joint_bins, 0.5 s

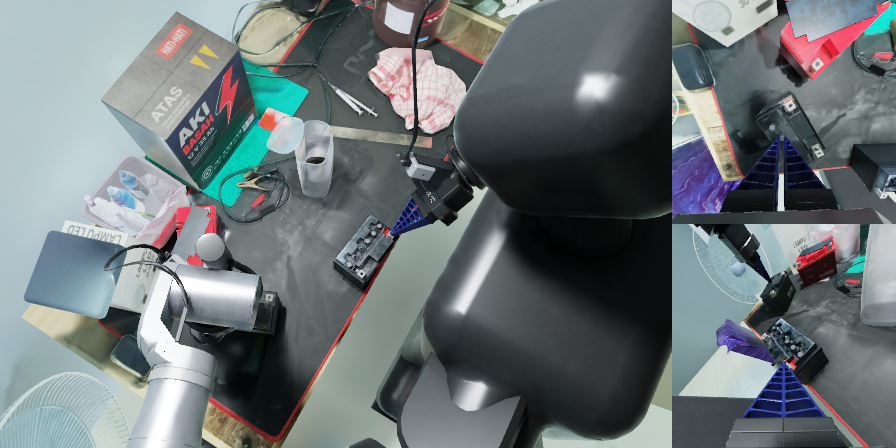R joints 33 -29 12 -130 -77 53 -134, 168 -54 95, 37 81 -46, 65 -57 -50, 0. L joints -66 70 -75 -116 70 69 30, 337 217 101, 13 -2 -99, -12 -99 0, 8. Camera 132 225 1010, 14 -25 -96, -86 -51 1

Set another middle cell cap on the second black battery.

128 128 128 128 128 128 128 0 128 128 128 127 125 129 126 44
